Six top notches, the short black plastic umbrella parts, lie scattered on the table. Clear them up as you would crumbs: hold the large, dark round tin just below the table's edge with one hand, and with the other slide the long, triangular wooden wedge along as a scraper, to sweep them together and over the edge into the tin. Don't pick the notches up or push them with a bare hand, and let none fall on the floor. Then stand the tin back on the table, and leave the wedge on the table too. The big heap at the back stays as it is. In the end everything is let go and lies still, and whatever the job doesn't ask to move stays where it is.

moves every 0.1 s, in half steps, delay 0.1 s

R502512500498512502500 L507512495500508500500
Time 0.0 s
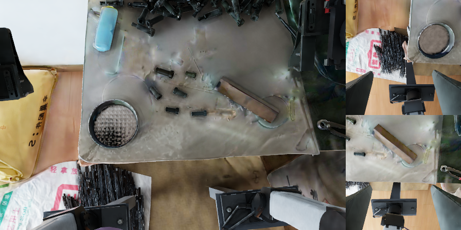C576 R564601302495588547600501508087 L426603289495589546599500510087

R504524497497522507500 L515524490502516500500
R508534497497536508500 L522528487506524501494
R509532493497546510500 L530520484510530503494
R512528488499554510500 L536520483512534502493
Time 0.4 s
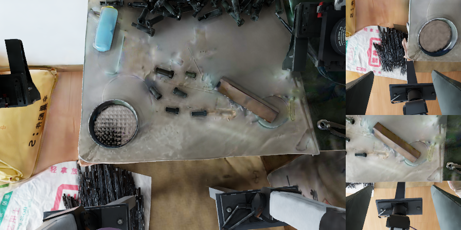C576 R563609302497591542600505497087 L428610286499590544600500504082

R515528490499558510500 L538524484512536500500
R515530492499558510500 L538530484510538501494
R515532492499558510500 L538530484510540501495
R517532491499560510500 L538528484510540501493
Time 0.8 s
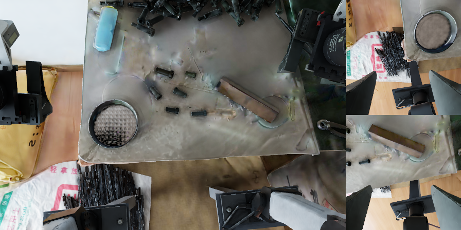C576 R565616300502592538595510471087 L433616283505589546599500488075

R517530491501560510500 L538528486510540501500
R515530494501560508500 L538528486512540500494
R515530494501558508500 L538530486512540500500
R516532496499558508500 L538530486512540498494
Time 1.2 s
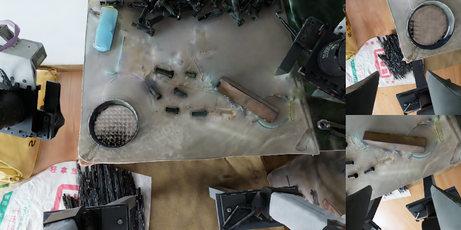C576 R566624299507594533584512447087 L437624280513588546596501472067

R518532495499560508500 L540530486512540498500
R518532495501560508500 L541530488512540498494
R518534497501560508500 L541530488512540500500
R516532496501558508500 L539528488512540500494
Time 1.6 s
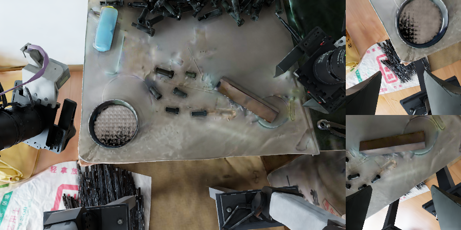C576 R567632298510596526566513426087 L442631277521587545590501456060

R516532498501558508500 L538530486512540498500
R516532498499558508500 L539530488512540498494
R516534498499558508500 L539530488512540498500
R516536500499558506500 L539530488512540498494
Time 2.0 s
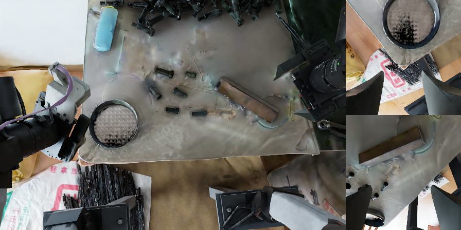C576 R568638296510597520543514411087 L447638274528586542581502442053

R516540500497558507500 L539532488512538498500
R516540500497558507500 L539532488512538498494
R518544499495558509500 L539532488512538496500
R516546500495558509500 L539532490512540496495
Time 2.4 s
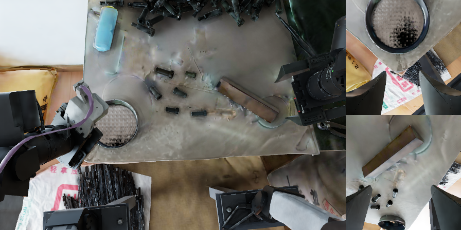C576 R570645295510599514517512402087 L452645271535586538570503429046

R514546502495558509500 L539532492512540496500
R510544503495558509500 L540532494512540496500
R508544503494558511500 L538532497512538496500
R507544503495558511500 L536534499512538496500
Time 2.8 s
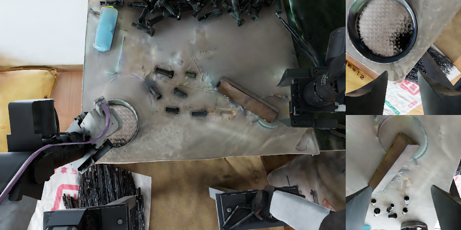C576 R571653295508599507490507401087 L456652270541585534557505418044

R505544503495556511500 L536532501510538497500
R505530503497542508500 L528522500508530497500
R505528505497538507500 L527518502507526495500
R505526505499536506500 L525516504507524495500
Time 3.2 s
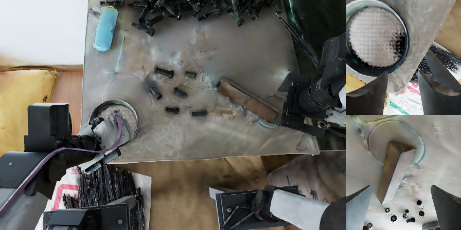C576 R571659294505600502469503405087 L459658269545584530546508411044

R503528504497536507500 L525518503505522495500
R502520502499528506500 L520512501505518495500
R503516504499524504500 L519510503505516495500
R505514503499522504500 L519510505505518495500
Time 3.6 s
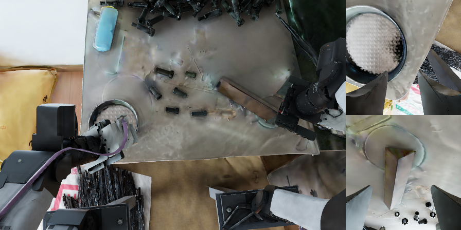C576 R571663294502600500456501410087 L461661270547584528539509408044

R505516503499524504500 L521512503505518495500
R505518503499524504500 L521512503505518495500
R505516503498522502500 L521510503505516495500
R505510503500516502500 L516504502503514493500
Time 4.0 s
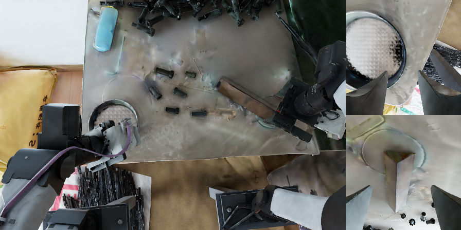C576 R571665294500600498448498414087 L462663270548584526534509406044

R505506503500510502500 L514500500503510493500
R505504503500508500500 L512496502503508493500
R505502503 L512496502503506493500
R505502503 L512496502503506493500
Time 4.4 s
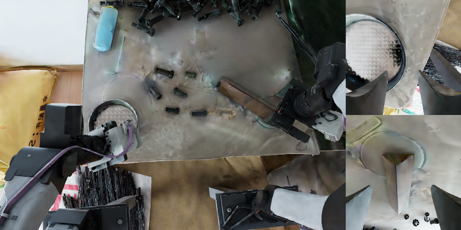C576 R571666294500600498446498416087 L463664270549584525532509406044

R505502503 L510496503503506495500
R505502503 L508496503503506495500
L506498501
L504498501
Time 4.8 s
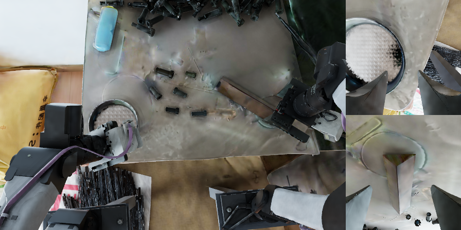C576 R571666295500600498444498417087 L464663270551582525530510405044

hold
hold
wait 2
R504516497 L502512500
R507530495 L504522499
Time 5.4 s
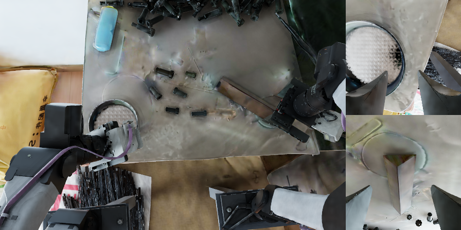C576 R572666296500600499444499417087 L464664271552582526530511405044

R505530489 L505522495
R502528488 L503522493
R503526492 L504518497
R503524492 L504518497496496501500
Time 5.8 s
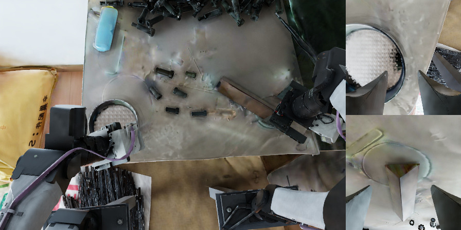C576 R573671295500600499442499418087 L465667271552581525528511405044

R499522492 L502518498496496501500
R499518494 L502518500496494501500
R499516494 L502516498496494503500
R497516494 L502516498494496503500
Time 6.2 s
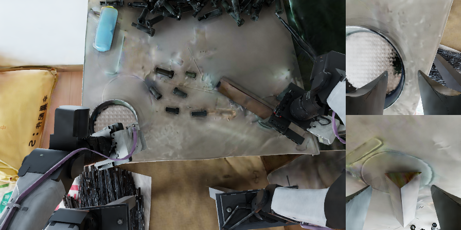C576 R573674295500600499442499418087 L466670271553581525528511405044

R497516496 L500518500494494503500
R497514494 L498516502496494503500
R497508494 L496512499496494503500
R497504494 L495506497496494503500
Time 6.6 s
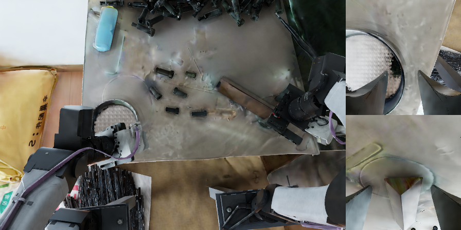C576 R573676295500600499442499418087 L467672271553581525528511405044

R497504494 L496504499496496503500
R497504494 L496504499498496502500
R497504494 L496502499
R497504494 L496500501
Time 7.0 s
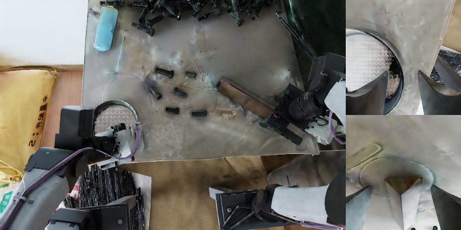C576 R573676295500600499442499418087 L467672271552582524529510405044

R497504494
R497504494
R497504494
R497504494
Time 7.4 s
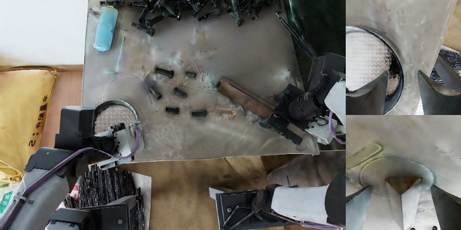C576 R573676295500600499443499418087 L466672271551582525530510405044

R497504494
R497504494
R497504494
R497502494498498500483 L500498500500500500483
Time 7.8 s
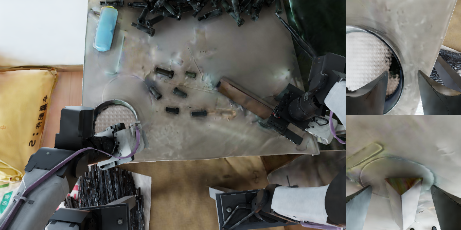C576 R573676295500600499444499417087 L466672271551582525530510405044

R497500494498498500483 L500498500500500500483
R497500494498498500460 L500498500500500500465
R499500496500500500460 L500498500500500500473
R499500494498500500460 L500498502500500500490
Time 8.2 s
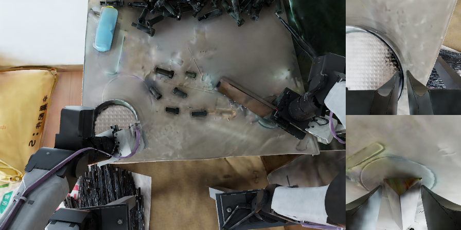C576 R573676295500600500444500417051 L466672271551582525530510405005

R497500494498500500460
R497498496498500500460
R499498496498500500460
R499498496
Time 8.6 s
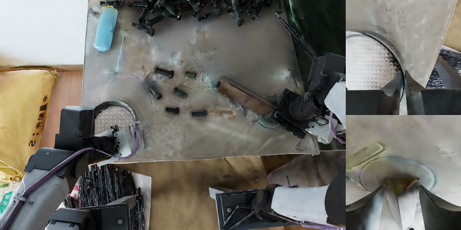C576 R573676295500600500444500417051 L466672271551582525530510405005

R499500496
hold
hold
hold
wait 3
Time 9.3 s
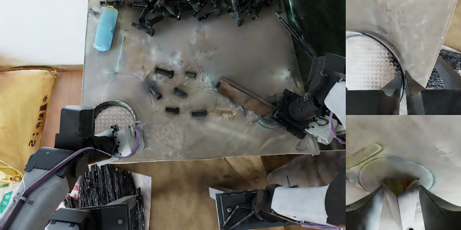C576 R573676295500600499444499417051 L466672271551582525530510405005

hold
R500476500 L500476498
R500452500 L500452500
R504432512 L501436506
R514416538517500493490 L502426516512500498496
R518426556525500492490 L503442522514500498496
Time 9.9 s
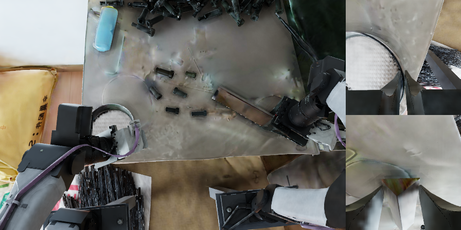C576 R571672288497599488444489418051 L466666268551584519530504405005

R516446554525500494490 L503462522514500498496
R512464545520500497490 L504480516510500499496
R510468541518500497490 L502484512508500499496
R510468543520500497490 L502484512510500499496
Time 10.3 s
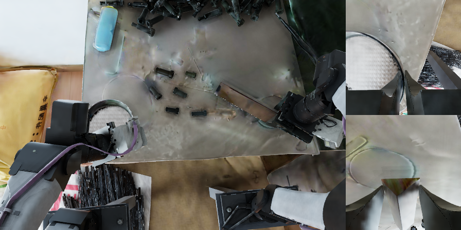C576 R572669289498600490445491417051 L466663270551583521530506405005

R510468543520502497490 L502484512510500499496
R507472535516502498490 L502484512508502499496
R503480524512502498490 L501488510506500499496
R500490514508502501490 L501494506
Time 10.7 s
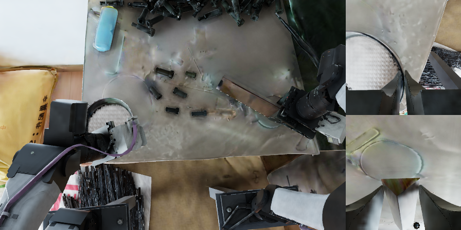C576 R573666293500600496445497417051 L466661271551583524530509405005

R499496508
R499498504
hold
hold
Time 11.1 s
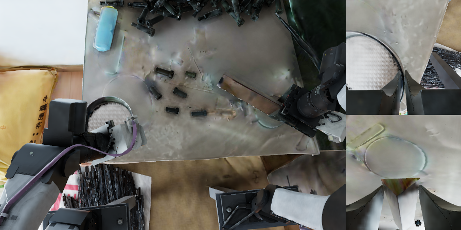C576 R573665294500600498445498417051 L466661271551582524530509405005

hold
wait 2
R490502516500494500490 L521502477500502500496
R480502531498488500490 L540502456498504500496
R473502540498484500490 L553506436
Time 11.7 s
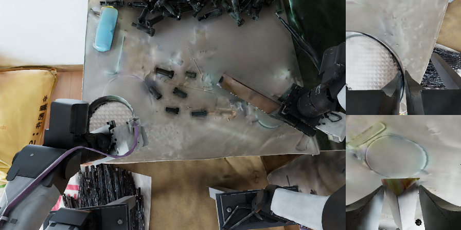C576 R573664296501600500446500416051 L470659270553581526527513404005

R467510539496482501490 L550518426490498503496
R467514535494484501490 L544522427489494506496
R475512524494488501490 L521522448489488506496
R472512528494486501490 L519522453489486508496
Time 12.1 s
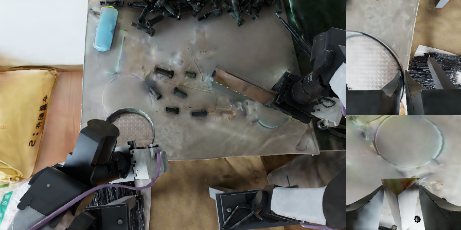C576 R569664303501600501453501412051 L481658259556580522520512403005

R468512533494484501490 L527524448491488507496
R461514540494480499490 L537524436491492507496
R469516525492484499490 L518524455491486509496
R469516525492484499490 L516522459493484509496
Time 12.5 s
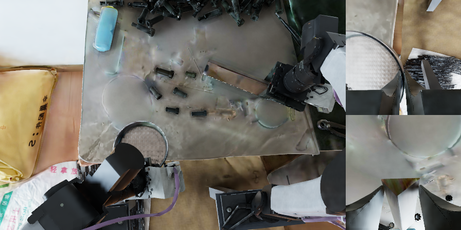C576 R565664309501600502459502409051 L488658251557580518517510402005

R468516531492482501490 L524522456495486511496
R463516536492478501490 L535522447497488510496
R469516521492482499490 L517522467497484510496
R469516521492480499490 L520520471499482510496
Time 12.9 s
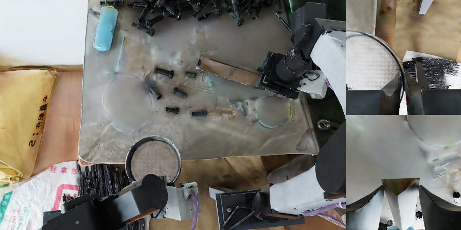C576 R560664317501600503466503406051 L496659239557581514514507401005

R465516525490478499490 L530516467501486508496
R461518536492476499490 L544510455501490506496
R469520521492480499490 L531502475503486506496
R467520523492478499490 L537504478504486501496
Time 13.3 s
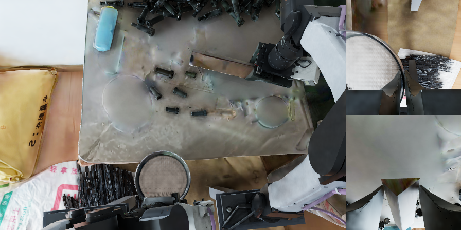C576 R556664324500600503474503404051 L502661231554583512513506401005

R464520529490476499490 L547510473504488501496
R459520538492474499490 L549516465502490502496
R453522541492472499490 L532540481500488502496
R452522543492470499490 L518562497498488500496
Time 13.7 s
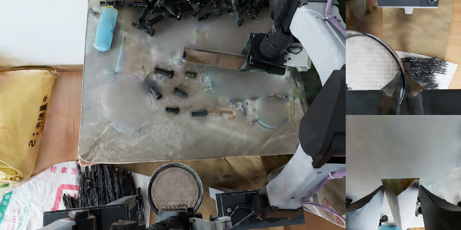C576 R551663331500600503483503401051 L511663224556582510513504401005

R458522534492472499490 L497568508499490506496
R458524534492472497490 L471594508496492515496
R455524539490470497490 L473602506494494513496
R459524536492474497490 L471590508494496513496
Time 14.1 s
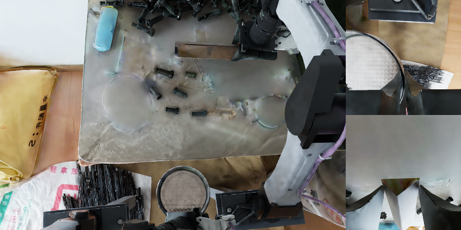C576 R545663340500600502495502400051 L515672224560580510516500401005

R458530534492472497490 L465596509494496517496
R458530534492472497490 L471598508492496513496
R464532529493476497490 L469590507494496513496
R463540524492474497490 L468574519494498517496
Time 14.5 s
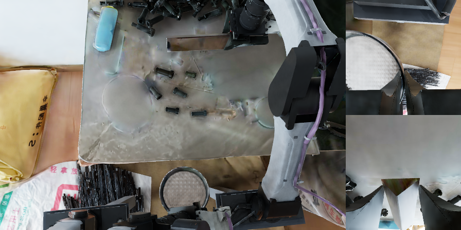C576 R540664349500600503505503400051 L514684224559581506517495401005

R465542521492474497490 L483554533496498513496
R473552512493478497490 L497534547499498510496
R481558493492482497490 L507520549503502510496
R490550483490488497490 L511508535505504505496
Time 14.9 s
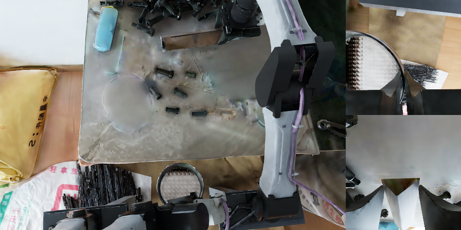C576 R536666353500600504513504401051 L514690229555583505520493402005

R494554473487490496490 L513504533505504503496
R495554466487492496490 L505508532503504506496
R495550464487492496490 L505508536503502508496
R495530468490494497490 L502508528503502508496
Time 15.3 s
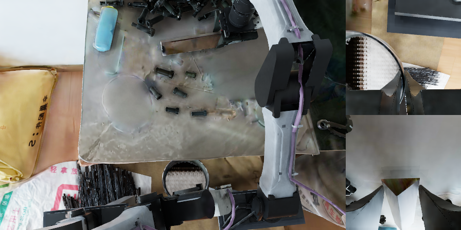C576 R536673351500600500515500401051 L518689234556582505519492402005

R495512477494494499490 L501508522503502508496
R495508477496494499490 L499510520503502508496
R495504477498494498490 L499512522503502508496
R497502476498494498490 L499512524503502508496
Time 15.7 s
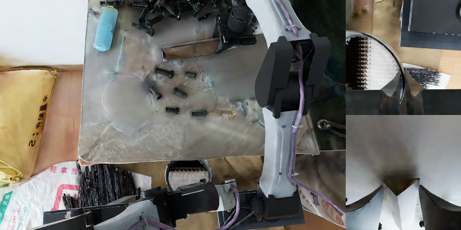C576 R537675350500600499515499401051 L520688236556582504518492402005

R497500476498494498490 L497512525503500508496
R497502478498494498490 L497510521503500506496
R497502478496494499490 L494512515503500506496
R495500480496494499490 L492514511503502508496
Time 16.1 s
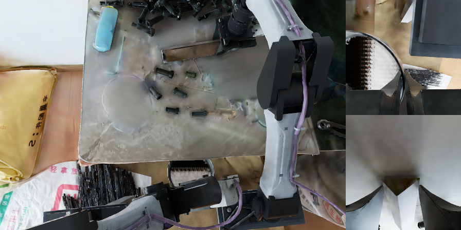C576 R537676349500600500515500401051 L521688238557582504518492402005

R495498482496494499490 L491514509503500508496
R495500482496494499490 L492512511503500508496
R495500482496494499490 L489512510503500508496
R496498484498494498490 L489514510503500508496
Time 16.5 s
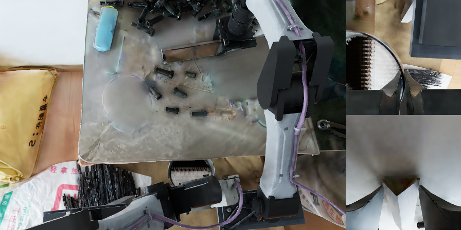C576 R537676348500600499515499401051 L521688238556583504518493402005

R495498491 L491512507503500506496
R495498495 L493506507
L497502507
L499500506
